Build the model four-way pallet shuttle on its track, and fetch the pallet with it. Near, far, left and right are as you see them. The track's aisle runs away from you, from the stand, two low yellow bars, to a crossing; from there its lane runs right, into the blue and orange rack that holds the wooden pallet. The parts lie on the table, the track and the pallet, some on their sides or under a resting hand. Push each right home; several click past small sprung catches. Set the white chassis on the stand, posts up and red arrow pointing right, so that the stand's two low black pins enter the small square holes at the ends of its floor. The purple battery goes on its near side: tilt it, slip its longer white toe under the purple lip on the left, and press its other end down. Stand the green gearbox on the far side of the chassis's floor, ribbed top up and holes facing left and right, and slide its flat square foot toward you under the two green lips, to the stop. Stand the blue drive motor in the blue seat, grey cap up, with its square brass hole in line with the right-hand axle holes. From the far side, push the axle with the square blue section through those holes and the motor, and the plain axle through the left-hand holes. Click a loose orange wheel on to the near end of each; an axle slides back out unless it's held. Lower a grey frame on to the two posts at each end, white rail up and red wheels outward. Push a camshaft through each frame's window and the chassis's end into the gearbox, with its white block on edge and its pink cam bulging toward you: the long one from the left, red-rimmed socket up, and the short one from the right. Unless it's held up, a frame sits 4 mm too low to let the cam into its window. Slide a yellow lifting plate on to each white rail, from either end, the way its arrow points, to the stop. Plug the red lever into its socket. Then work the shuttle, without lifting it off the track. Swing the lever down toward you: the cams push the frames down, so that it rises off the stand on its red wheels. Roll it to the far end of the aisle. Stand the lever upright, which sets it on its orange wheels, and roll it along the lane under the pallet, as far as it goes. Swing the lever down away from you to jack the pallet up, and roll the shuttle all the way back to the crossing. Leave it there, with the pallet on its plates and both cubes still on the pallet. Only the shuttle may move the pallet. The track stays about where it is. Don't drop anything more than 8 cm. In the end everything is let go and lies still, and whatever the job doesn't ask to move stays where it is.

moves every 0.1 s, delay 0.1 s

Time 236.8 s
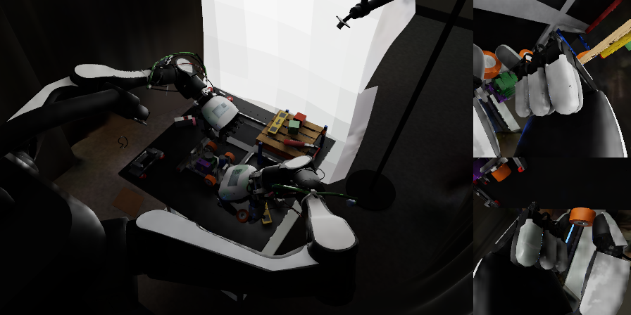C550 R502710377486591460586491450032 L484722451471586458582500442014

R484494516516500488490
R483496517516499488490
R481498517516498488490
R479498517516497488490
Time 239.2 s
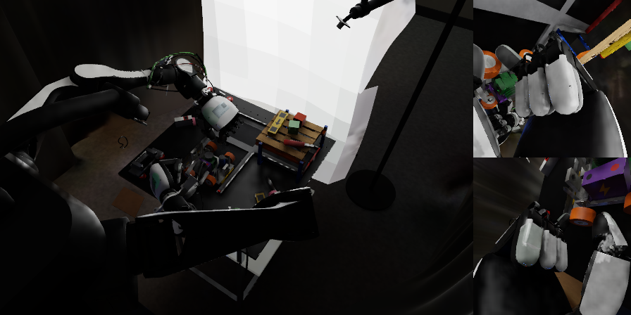C550 R464720415527577558579517442032 L484722451471586458582500442014

R494506504503501501490
R494505504
R496503502
R497501501
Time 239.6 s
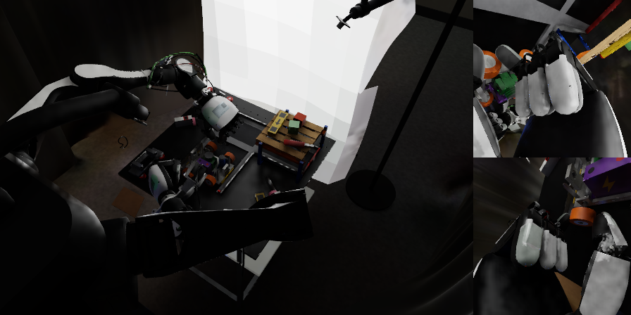C550 R463722416527575560579518441032 L484722451471586458582500442014

hold
hold
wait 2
R500500503501500499490 L500500500501499499500
R502502505 L500501500
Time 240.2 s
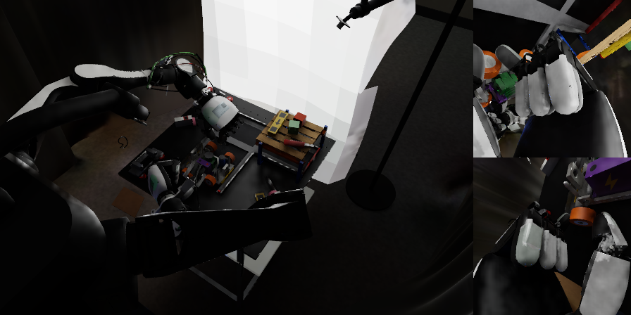C550 R462722416527575560579519441032 L484722451471586459582500442014

R502501505
R502501505501500500490
R502500506
R502500506
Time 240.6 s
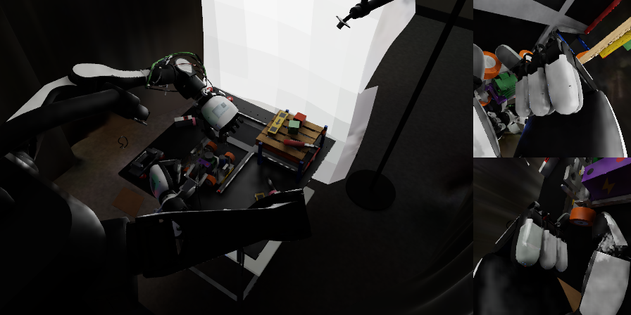C550 R464723418528575561579519441032 L484722451472587459582500443014

R503499506
R502499506
R503499506
R503499504
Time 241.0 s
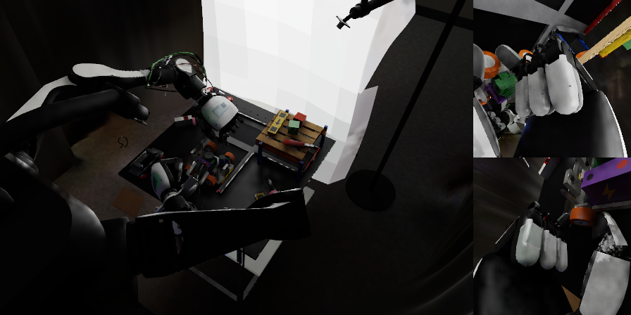C550 R464723420527575561579519441032 L484722451472587459582499443014

R502499502
hold
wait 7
L498500498501499500500
L497500496
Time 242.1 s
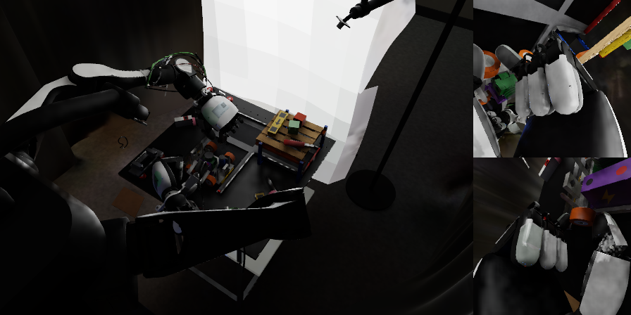C550 R465722420528574561579519441032 L484722451472587459582500443014

L495501495
L495502496
L495502496
L496501496
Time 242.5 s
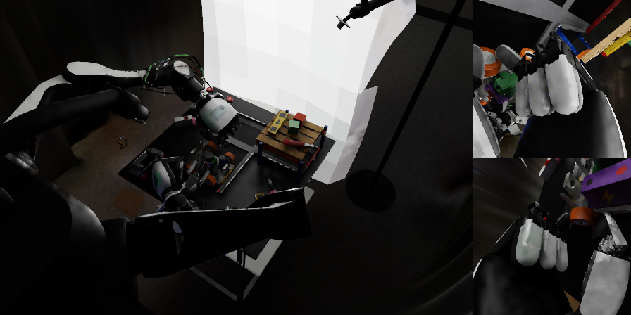C550 R465722420528574561579519441032 L482722449472587459582500443014

L497500496
L497501496
L497501495
L497502494
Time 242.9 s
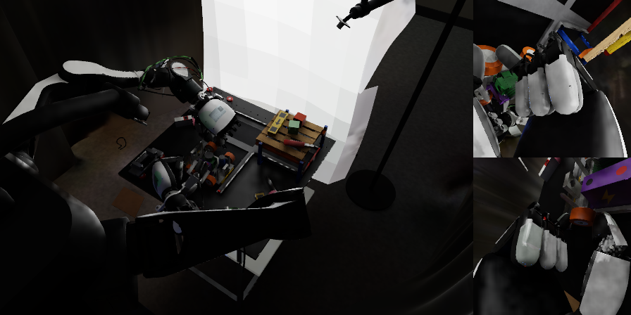C550 R464723420528574561579519441032 L482722448473588460583500444014

L497502493
L497502493
L497502492
L497502491
